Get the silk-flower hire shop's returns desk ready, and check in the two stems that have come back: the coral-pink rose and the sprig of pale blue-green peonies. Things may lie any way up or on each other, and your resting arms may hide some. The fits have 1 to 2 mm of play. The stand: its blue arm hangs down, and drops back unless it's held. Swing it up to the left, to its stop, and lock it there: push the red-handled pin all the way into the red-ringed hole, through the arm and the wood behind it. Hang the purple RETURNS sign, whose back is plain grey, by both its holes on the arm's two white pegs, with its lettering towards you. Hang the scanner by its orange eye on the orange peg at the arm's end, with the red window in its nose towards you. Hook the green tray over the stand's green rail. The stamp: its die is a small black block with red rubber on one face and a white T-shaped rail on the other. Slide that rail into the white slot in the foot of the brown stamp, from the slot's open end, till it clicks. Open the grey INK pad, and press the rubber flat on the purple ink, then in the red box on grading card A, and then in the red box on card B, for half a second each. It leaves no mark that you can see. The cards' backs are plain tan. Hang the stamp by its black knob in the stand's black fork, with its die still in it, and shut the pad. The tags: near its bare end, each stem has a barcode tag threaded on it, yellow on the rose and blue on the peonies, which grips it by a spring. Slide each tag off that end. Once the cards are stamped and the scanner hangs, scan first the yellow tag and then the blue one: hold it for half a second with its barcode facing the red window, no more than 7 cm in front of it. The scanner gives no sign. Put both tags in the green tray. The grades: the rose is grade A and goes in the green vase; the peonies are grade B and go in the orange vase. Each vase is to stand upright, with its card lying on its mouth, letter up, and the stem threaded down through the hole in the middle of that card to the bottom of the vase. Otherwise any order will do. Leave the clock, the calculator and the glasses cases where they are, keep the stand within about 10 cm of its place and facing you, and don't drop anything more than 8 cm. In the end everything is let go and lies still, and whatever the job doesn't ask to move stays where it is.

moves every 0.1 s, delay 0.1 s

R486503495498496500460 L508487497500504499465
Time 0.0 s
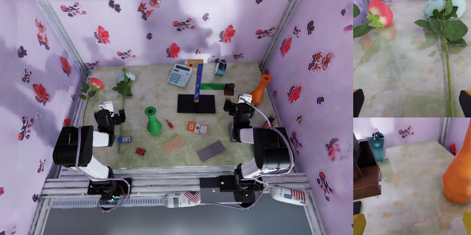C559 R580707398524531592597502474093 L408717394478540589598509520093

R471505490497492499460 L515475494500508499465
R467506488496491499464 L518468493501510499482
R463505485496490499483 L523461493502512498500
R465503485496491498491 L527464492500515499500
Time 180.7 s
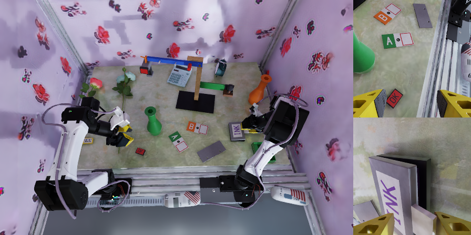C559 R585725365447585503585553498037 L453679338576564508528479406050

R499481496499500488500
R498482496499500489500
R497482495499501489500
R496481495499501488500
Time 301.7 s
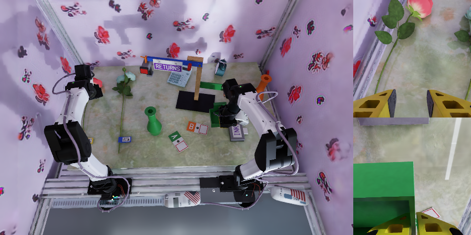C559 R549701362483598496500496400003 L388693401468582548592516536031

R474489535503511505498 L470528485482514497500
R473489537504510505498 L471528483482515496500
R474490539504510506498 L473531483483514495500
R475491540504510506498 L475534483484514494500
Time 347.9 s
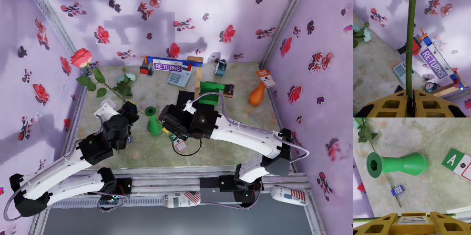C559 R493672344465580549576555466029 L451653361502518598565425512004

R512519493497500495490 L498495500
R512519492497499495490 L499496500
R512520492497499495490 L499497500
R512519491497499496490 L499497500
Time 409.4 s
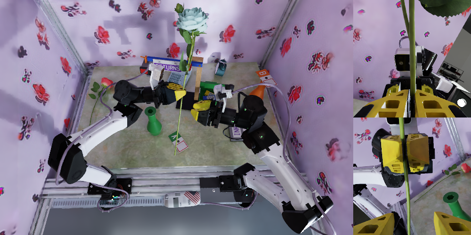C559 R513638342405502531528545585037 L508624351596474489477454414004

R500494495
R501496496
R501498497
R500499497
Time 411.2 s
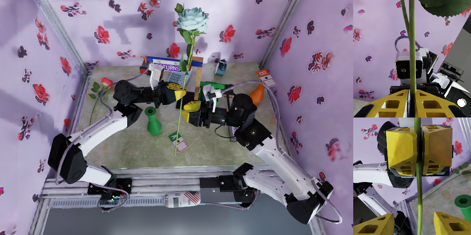C559 R504639341403502524522546586037 L508624351596474489477454414004

R494490512501505502500
R492491512500504502500
R491493512500504501500
R492493511500504501500
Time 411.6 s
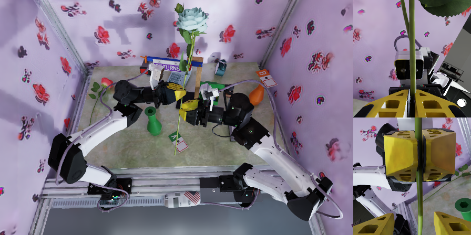C559 R502638342403501524522545586037 L508624351596474489477454414004

R494493510500504501500
R496492510501505502500
R498493509501505502500
R498493509501504502500
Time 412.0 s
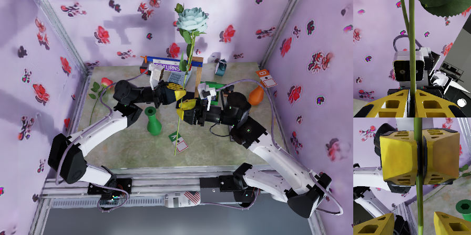C559 R500638342403501525522545586037 L508624351596474489477454414004

R499495509500504501500
R499496509500504501500
R499496508499503500500
R500496505
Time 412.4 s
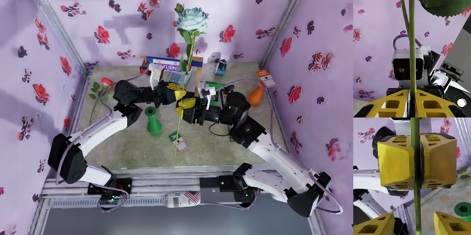C559 R500637344404500527524545586037 L508624351596474489477454414004

R500497502
hold
hold
hold
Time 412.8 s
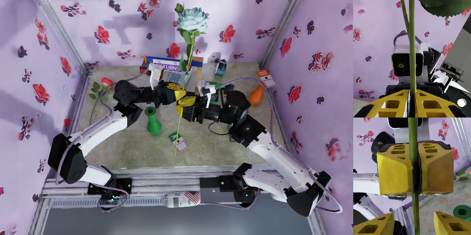C559 R500636345404500528525545586037 L508624351596474489477454414004

hold
hold
hold
hold
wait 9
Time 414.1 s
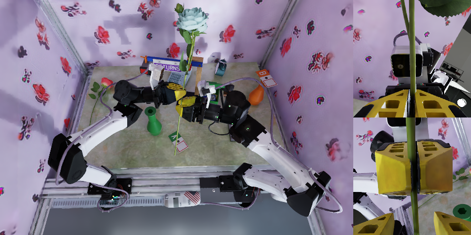C559 R500637345404500528525545586037 L508624351596474489477454414004

hold
hold
R500500500501500501464
R500500500501500501464
R500500500501500501486
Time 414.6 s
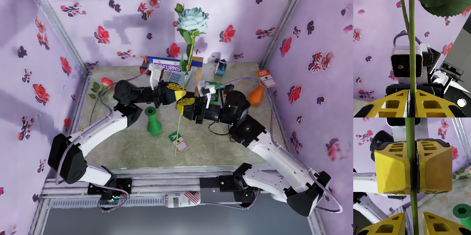C559 R500637345404501529526545585004 L508624351596474489477454414004

hold
hold
hold
hold
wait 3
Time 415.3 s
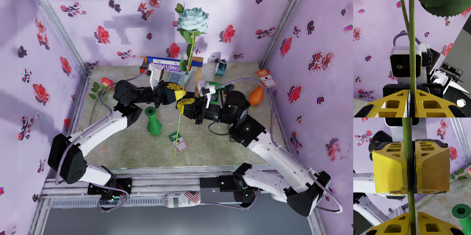C559 R500637345404500529526545585004 L508624351596474489477454414004

L500500500501500500536
L501499500501500500536
L500499500501500500524
L500499500
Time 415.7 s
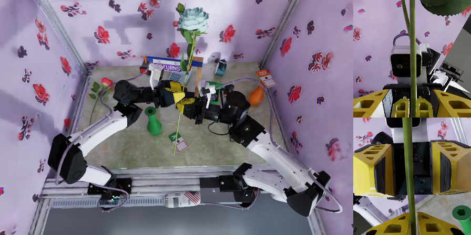C559 R500636345404499529525545586004 L507624351596474489478454414039

hold
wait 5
R505501498
R510501497
R520500495499501499497
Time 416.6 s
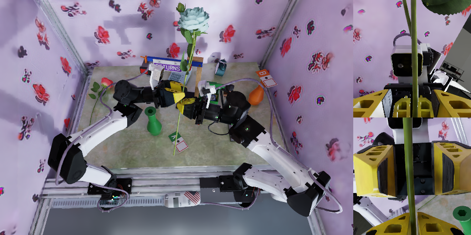C559 R501636344404498528524544586004 L507624351596474489478455414039

R528502496499502498497
R532499505500506497497
R531497512501510497497
R528493522502514496497
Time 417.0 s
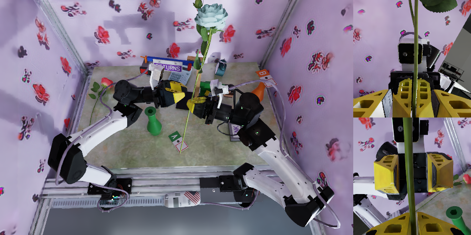C559 R511633346407496535531543585004 L507624351596474489478455414039

R526486526504516496497
R521481522506514497497
R523477524507516497497
R526480529507519496497
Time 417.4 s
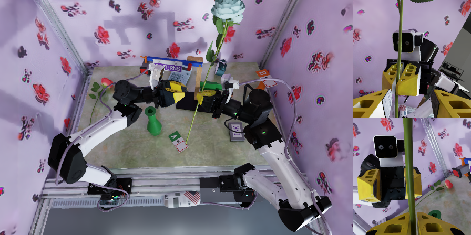C559 R518629351412496547542538582004 L507624351596474488477455414039

R525483529506519496497
R528481529506520496497
R531482530505521495497
R529484528504520496497
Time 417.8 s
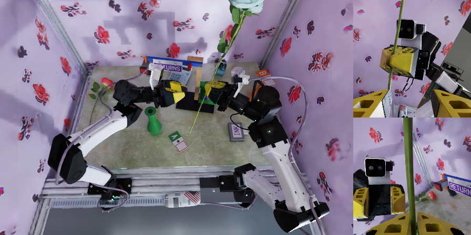C559 R526622358421493561556532576004 L507624351596474488477455414039

R532483526504521495497
R535483525504522495497
R533484524504520495497
R536484523504521495497
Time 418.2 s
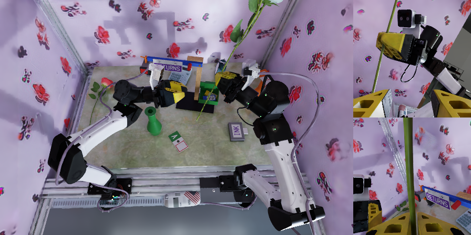C559 R535616363434490574570526566004 L507624351596474488477455414039

R538484522504522495497
R534485520503520495497
R536484520503521495497
R539484522502522494497
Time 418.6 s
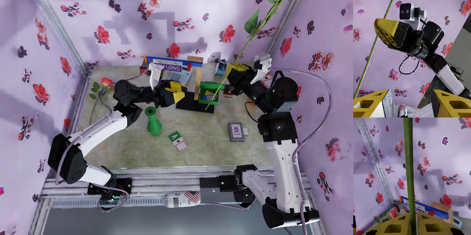C559 R544611367447488584581521555004 L507624351596474488477455414039

R538487521502521495497
R538489526501520494497 L509501508497498500500
R538492530499520494497 L518501516495496500500
R540491533499521494497 L525502523493495500500
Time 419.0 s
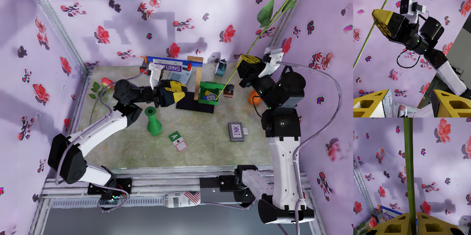C559 R554607374462488592590516540004 L508622351596474488477455414039

R541494535498521494497 L532509530490492500500
R543497535498521494497 L535514534489491501500
R544496535498521494497 L537514535488490501500
R534494524499516494497 L528510529491491501500
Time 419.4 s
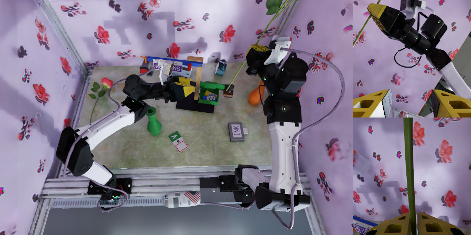C559 R565607386478492597597513523004 L518624358596474494481448417039

R535493522500516494497 L527512528491490501500
R539494523499517494497 L529514528492490501500
R545495528499519494497 L535516530491490502500
R537497524499516495497 L529518526492491502500
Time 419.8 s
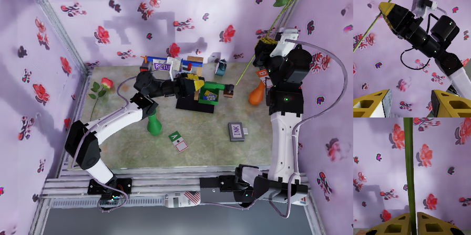C559 R575605392491493599599509510004 L526625365597474502486443419039

R538499522498516494497 L528521526492490503500
R541496521499517494497 L529521525493490503500
R548493523499519493497 L534522527493490503500
R539496519499516494497 L528521522493491503500
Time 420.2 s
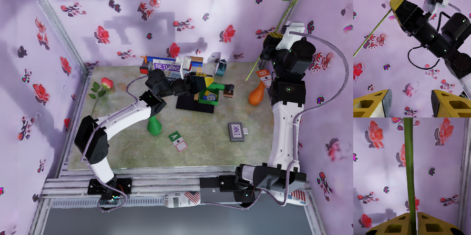C559 R585606399504495600600505497004 L535629371597477510493437422039

R540498518498516494497 L528526522493491504500
R542499518498516494497 L530527522493490504500
R550497520499518494497 L535529523494489504500
R539499516499514495497 L528526518495491503500
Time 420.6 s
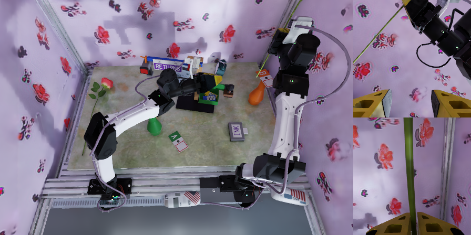C559 R596607405516497599599501484004 L543634375596481518500433426039

R534501517499512495497 L528531518494491504500
R531498517500511495497 L529531519494490505500
R533495519501511495497 L533532519495490505500
R530497521501509496497 L535539517495489506500
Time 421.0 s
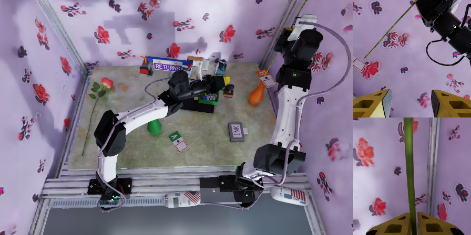C559 R604610410524500597597498476004 L552641379596486525508429430039

R525499522502507496497 L535544516494489507500
R521498521503506496497 L533545516494489507500
R516494515504505496497 L523533513496491505500
R515492511504505497497 L518530511498492505500
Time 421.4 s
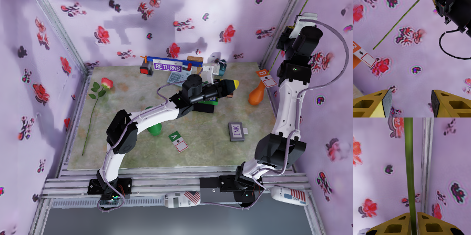C559 R608614416526502596596497474004 L561651382594494533518426435039

R514492508504505497497 L516526509498492504500
R514493508504504497497 L518526508499493503500
R513496509504504497497 L518528506499494504500
R513498510503504497497 L516528505499495504500
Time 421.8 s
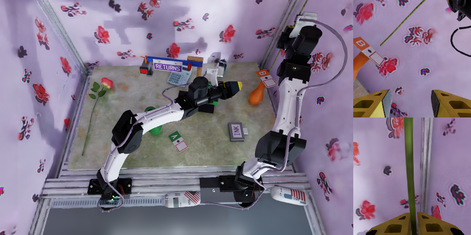C559 R609613417527500596596497473004 L565655383592497538523425437039

R511502509502504497497 L511523506499496503500
R511507509501504498497 L507516505500496502500
R511512508501504498497 L505512504
R511515508500504499497 L505511503
